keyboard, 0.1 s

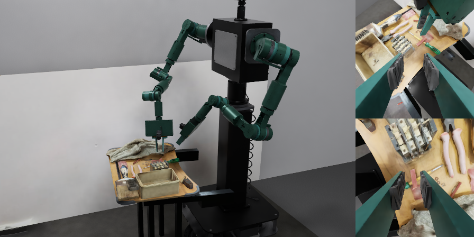R -98 853 1837, 3 96 -28, -100 5 4, 24. L 16 764 1752, -51 82 24, 42 -1 91, 32. Camera 966, 0 34 94, 100 0 0

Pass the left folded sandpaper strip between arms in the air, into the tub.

R> d2 f18 s1 k1 q4 x1
